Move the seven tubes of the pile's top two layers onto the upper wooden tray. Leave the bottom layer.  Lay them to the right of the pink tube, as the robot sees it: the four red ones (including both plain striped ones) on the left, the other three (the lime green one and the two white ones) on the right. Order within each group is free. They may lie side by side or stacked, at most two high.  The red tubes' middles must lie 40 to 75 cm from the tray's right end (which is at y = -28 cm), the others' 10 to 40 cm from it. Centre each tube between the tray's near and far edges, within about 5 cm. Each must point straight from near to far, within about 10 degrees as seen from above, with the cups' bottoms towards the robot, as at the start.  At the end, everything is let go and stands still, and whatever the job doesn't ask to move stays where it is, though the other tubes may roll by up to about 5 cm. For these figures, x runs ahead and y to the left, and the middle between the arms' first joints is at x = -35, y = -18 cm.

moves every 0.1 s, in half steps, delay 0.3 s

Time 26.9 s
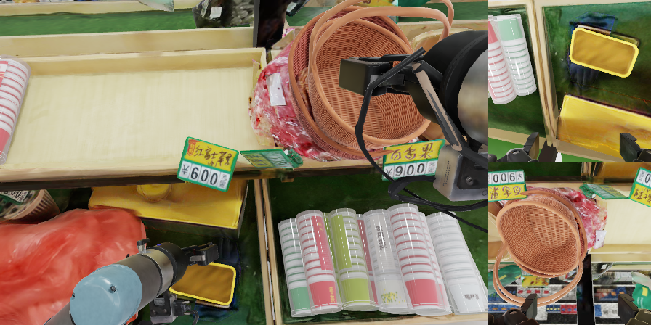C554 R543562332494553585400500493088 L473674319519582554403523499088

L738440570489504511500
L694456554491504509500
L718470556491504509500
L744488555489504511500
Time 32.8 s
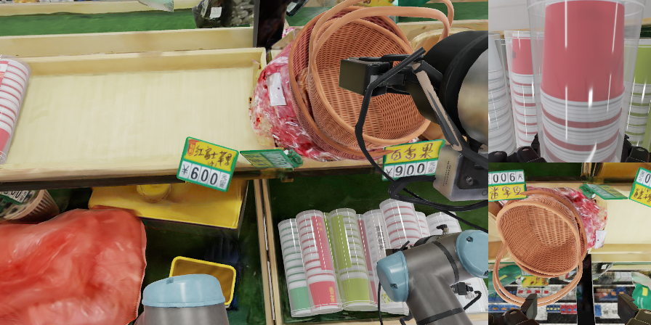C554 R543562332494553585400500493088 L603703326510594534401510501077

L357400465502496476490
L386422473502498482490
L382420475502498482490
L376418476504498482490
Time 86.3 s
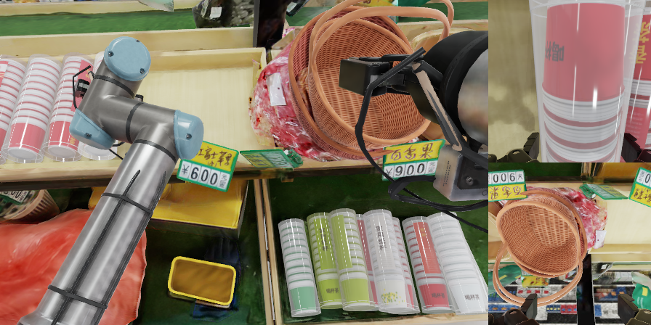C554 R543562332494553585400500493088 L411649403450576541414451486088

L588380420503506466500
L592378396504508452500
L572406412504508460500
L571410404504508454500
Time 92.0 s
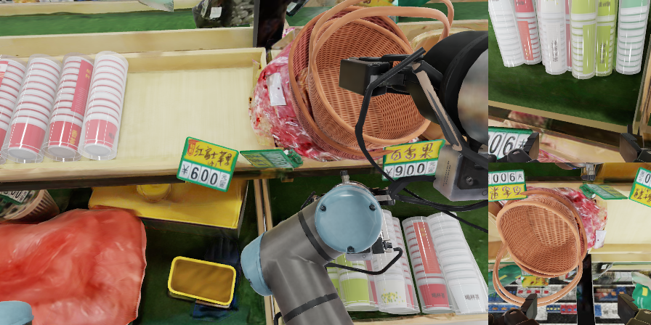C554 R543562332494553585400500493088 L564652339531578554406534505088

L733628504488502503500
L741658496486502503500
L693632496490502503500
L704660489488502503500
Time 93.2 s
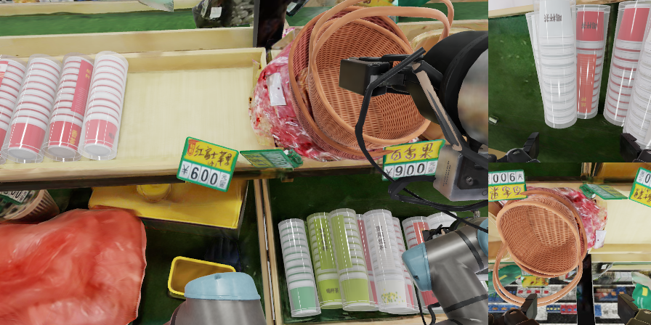C554 R543562332494553585400500493088 L634698338530586542405532503088

L548582482
L527550488
L515528493
L508514497
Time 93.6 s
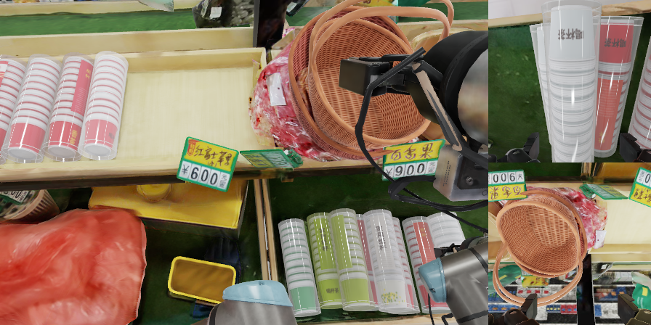C554 R543562332494553585400500493088 L648717334529588539405531502088

L504506498
hold
hold
L498496502
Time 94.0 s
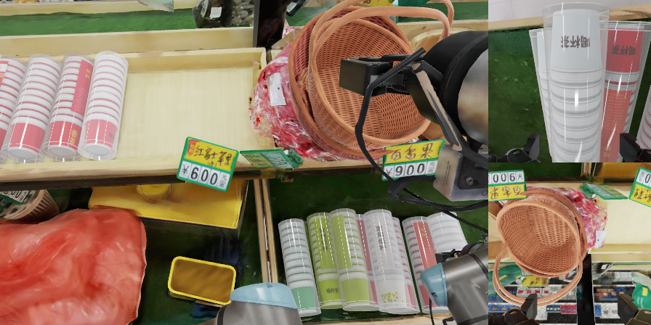C554 R543562332494553585400500493088 L650722333529588538405531502088

L498496502
L498496502
L498496502
L498496502
L498496502
L498496502
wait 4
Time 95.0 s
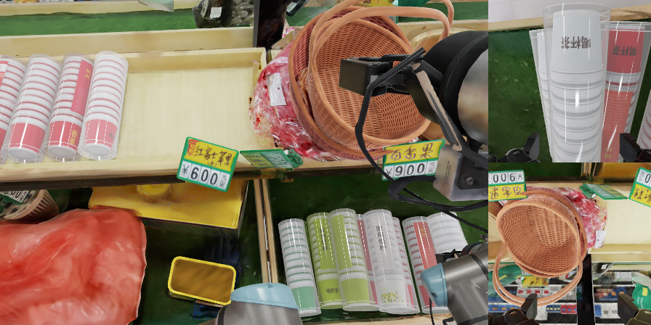C554 R543562332494553585400500493088 L651722333529588538405531502088

hold
L504512500
L508524501
L512536503502498500500
L516546503
L516550503
L518552504502496500500
L514540499
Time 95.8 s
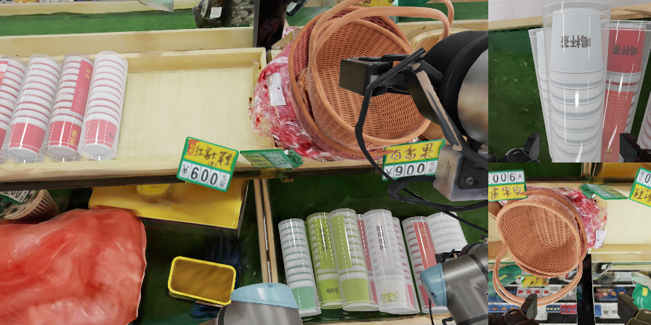C554 R543562332494553585400500493088 L651723333529588538405531502088

L514542501
L514542501
L516546501
L518550502
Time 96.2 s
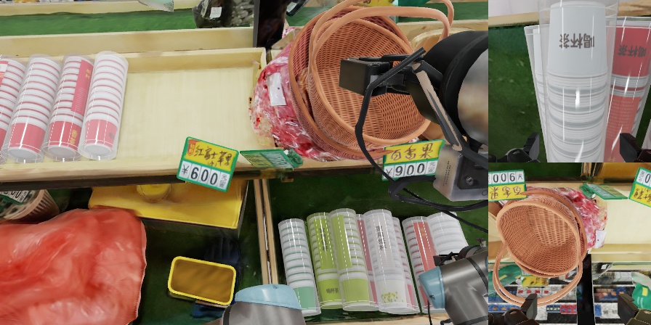C554 R543562332494553585400500493088 L652728334528587539405531501088

L516542501
L516544501
L516544501
L514540499
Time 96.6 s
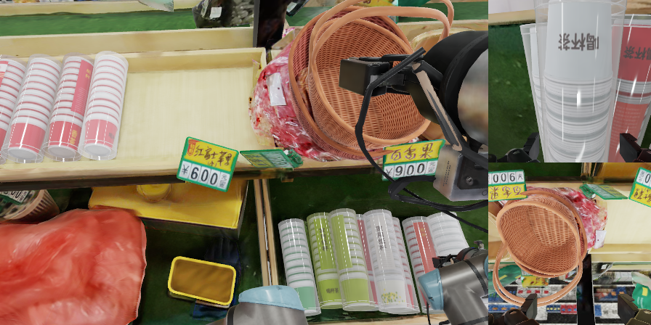C554 R543562332494553585400500493088 L654733334528587540405531500088

L510530499
L508522499
L504512498500500500460
L502506498500500500460
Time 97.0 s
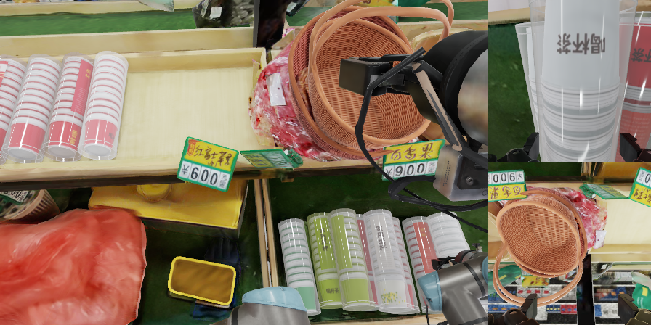C554 R543562332494553585400500493088 L656738335528587540405531500088

L496484496500500500460
L489466493
L467438485500500500460
L448414479498500498460
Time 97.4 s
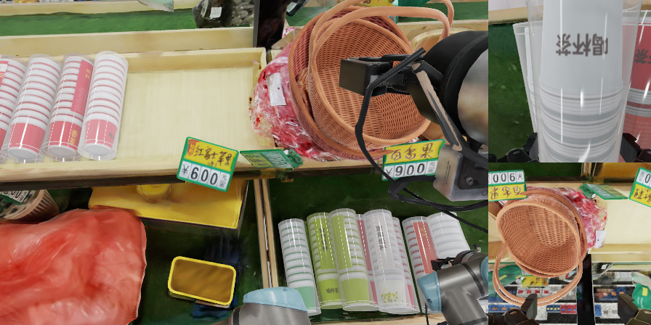C554 R543562332494553585400500493088 L656739335528587540405531500078

L417398468499500494460
L389390460497498492460
L366388455497498490490
L391414464497498492490
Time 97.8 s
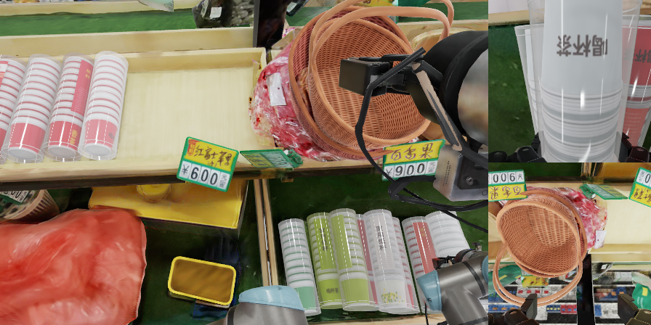C554 R543562332494553585400500493088 L652733334528588539405530500077

L383416463497500490490
L375414464497500490490
L361406463497500490490
L347398464497498490490
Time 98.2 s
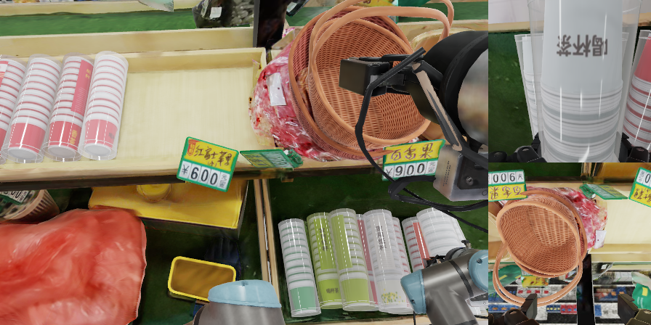C554 R543562332494553585400500493088 L639720329531587538406534499077

L380420473497498492490
L376418472497498492490
L372416474497498492490
L360408473497498492490
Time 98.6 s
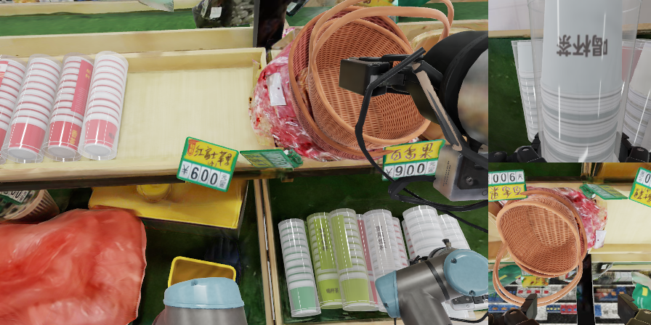C554 R543562332494553585400500493088 L623710325534586537407537498077

L348398474499498492490
L381420479499500494490
L377418481499500494490
L373416480499500494490
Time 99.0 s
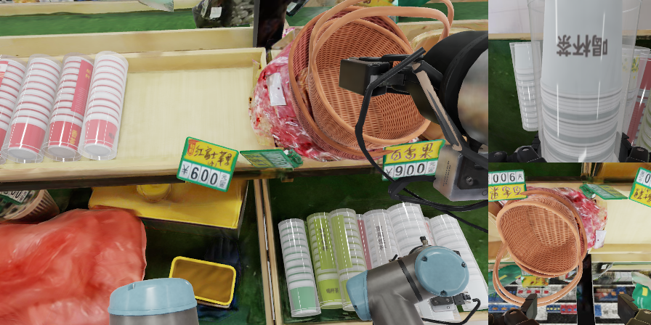C554 R543562332494553585400500493088 L607699322536586536408540497077

L359406479499500494490
L345398478499500494490
L379422483
L375420484
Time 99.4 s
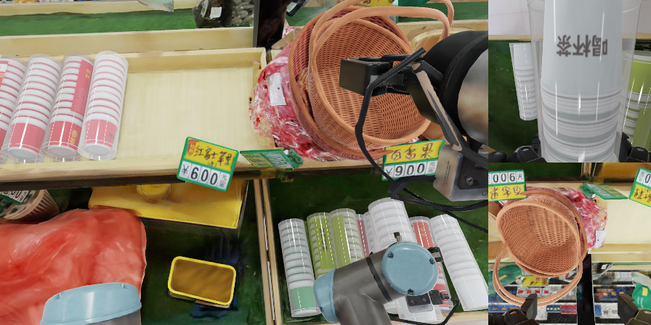C554 R543562332494553585400500493088 L590687319539585536410543496077

L373416484498500496490
L359406483499498494490
L347398484499498494490
L381420487
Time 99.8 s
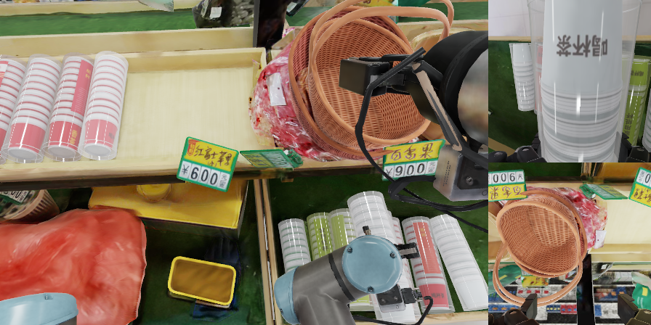C554 R543562332494553585400500493088 L575678317540584536411544496077

L377418487
L373414488500500496490
L359406487
L346396488501500494490
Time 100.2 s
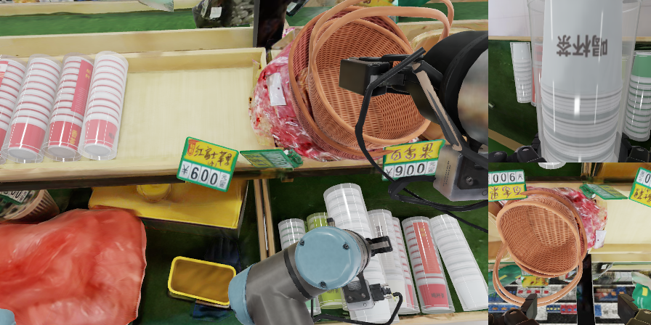C554 R543562332494553585400500493088 L557665315542583535412547495077

L381420489
L376418490
L374414490
L360404489498500496490
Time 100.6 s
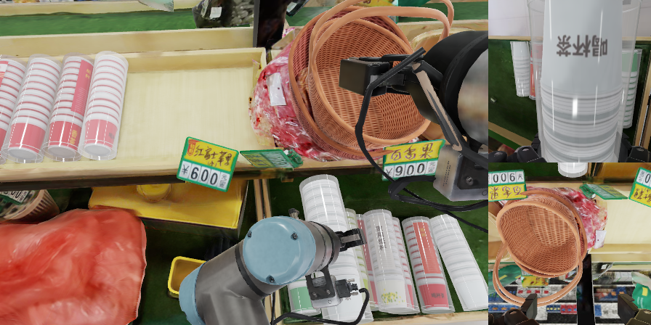C554 R543562332494553585400500493088 L540654314544583535413548495077

L348392490
L382414491
L378412493
L374410492500500496490
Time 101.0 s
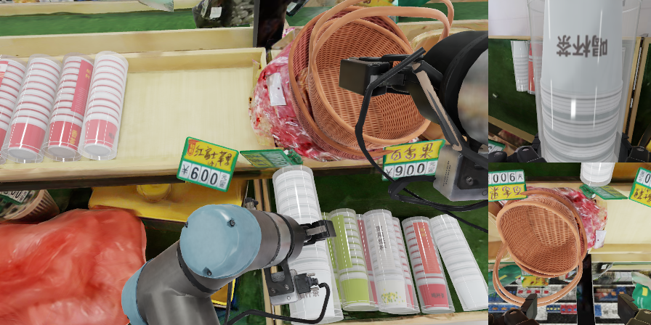C554 R543562332494553585400500493088 L525644313545582535413549495077

L360400493
L348392492
L382414495
L378412495500500496490
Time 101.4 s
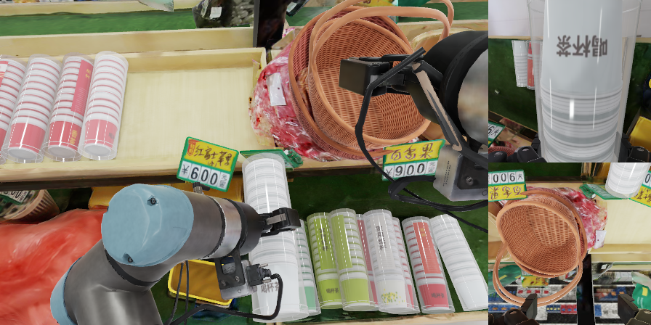C554 R543562332494553585400500493088 L509633312546582535414550495077

L376408494
L362400495
L358396495
L360398495502500496490
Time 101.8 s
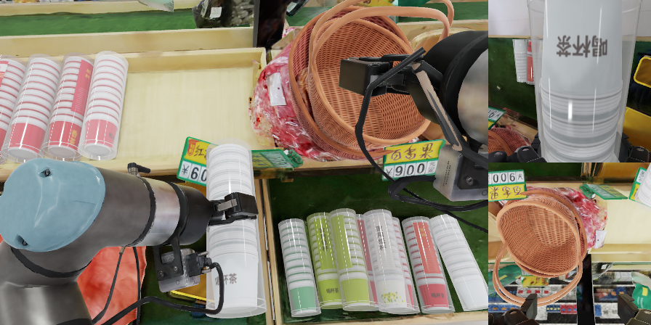C554 R543562332494553585400500493088 L495623311546581535414551495077

L396424496
L432448498
L464470499
L484484501
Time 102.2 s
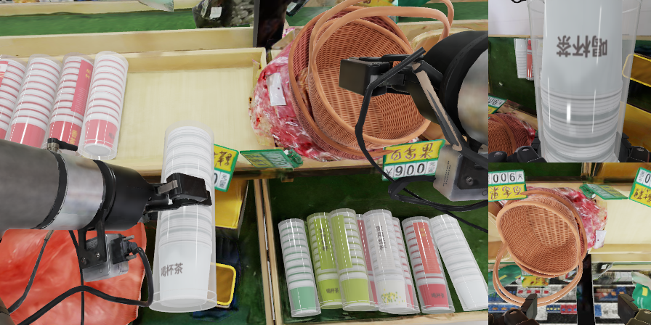C554 R543562332494553585400500493088 L476610311548581535415552495077

L494492501
L498496502
hold
hold
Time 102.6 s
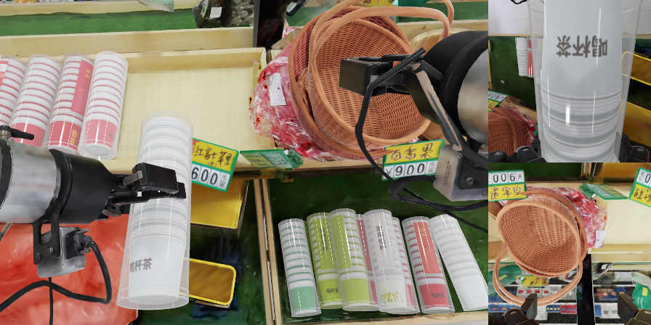C554 R543562332494553585400500493088 L472607310548580536415553495077

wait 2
L499504516502498504490
L494512562505496514490
L482528631509492531490
L465546708515488552490
L440568778518484570490
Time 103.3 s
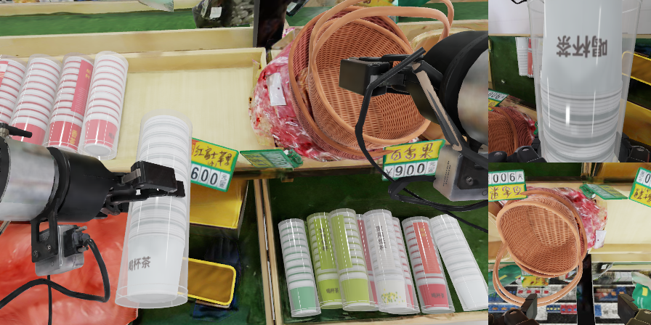C554 R543562332494553585400500493088 L472606312547580536415552495077

L446560734515486560490
L423576766513486572490
L438558695509490553490
L412576733506492565490
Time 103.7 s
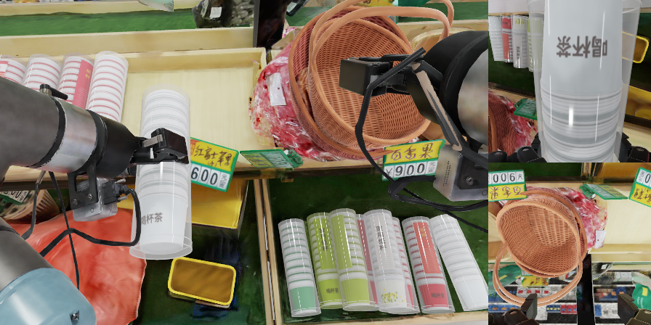C554 R543562332494553585400500493088 L468611333531585542407537494077

L388594759503492577490
L404580712500494564490
L385592722497494570490
L378596710495494570490
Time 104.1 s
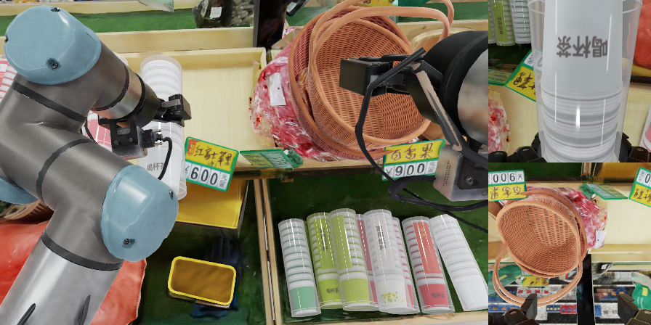C554 R543562332494553585400500493088 L460619361506588547401512490077

L403576660495496554490
L404574644493496552490
L426558610494498540490
L447540575495498528490
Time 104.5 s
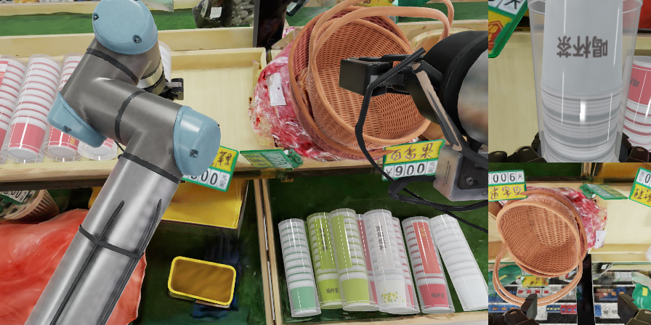C554 R543562332494553585400500493088 L447630388479586546402483488077

L467526547496500518490
L482514524499500508490
L491506511
L495502506
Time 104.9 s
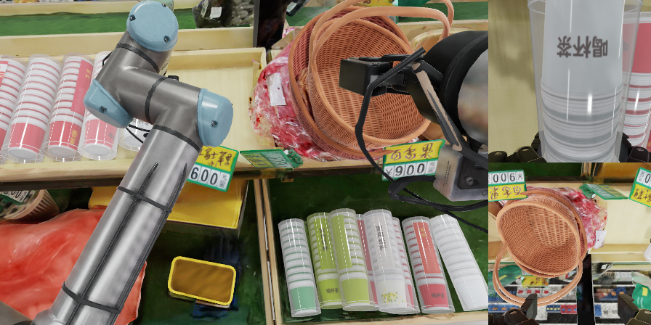C554 R543562332494553585400500493088 L437638402464582544407466487077

hold
hold
hold
hold
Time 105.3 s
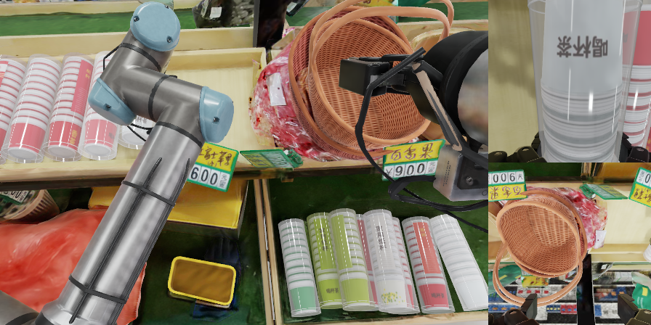C554 R543562332494553585400500493088 L436639404462581544408464487077

L496512500499498506490
L492524501499498510490
L488534501499498514490
L488542501499498516490
L486542501499498516490
L486542501499496516490
L486540499501496516490
